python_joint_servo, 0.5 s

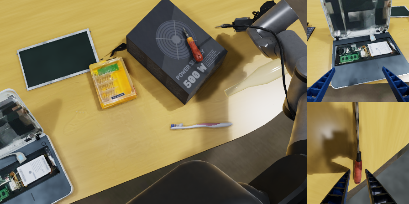R joints -37 -58 43 -35 133 -39 35, 389 -673 22, 23 -51 -83, 79 -41 46, 32. L joints 22 12 22 -122 -123 -55 -46, 332 317 109, 78 -22 -59, -28 -96 -1, 101. Camera 127 -13 1128, 23 -16 -96, -58 -82 0
right.servo_j([-0.643, -1.016, 0.753, -0.611, 2.329, -0.684, 0.608])
right.gripper.move(0.032)
left.servo_j([0.390, 0.209, 0.376, -2.133, -2.140, -0.967, -0.795])
left.gripper.move(0.101)

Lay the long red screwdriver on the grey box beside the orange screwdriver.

right.servo_j([-0.657, -1.000, 0.755, -0.580, 2.328, -0.675, 0.600])
right.gripper.move(0.000)
